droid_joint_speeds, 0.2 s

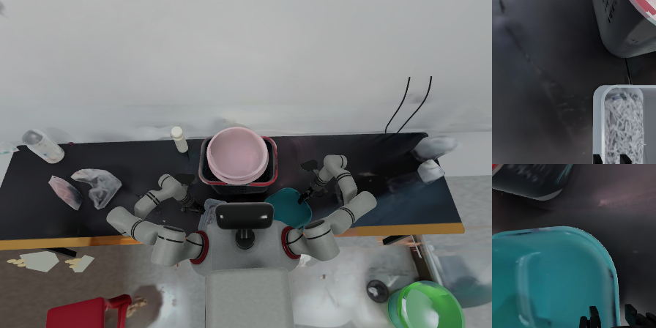R joints 31 79 -110 -63 -99 -88 158, 282 -301 88, -15 28 -95, 46 -83 -32, 35. L joints -23 -79 118 102 110 81 -208, 240 214 95, -5 -23 -97, -22 -95 23, 23. Camera -191 9 1435, 45 -2 -89, -4 -100 0

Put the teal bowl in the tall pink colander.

[0.01, 0.01, 0.00, 0.02, -0.01, 0.00, -0.01, 0.44, 0.00, 0.00, 0.00, 0.00, 0.00, 0.00, 0.00, 0.63]
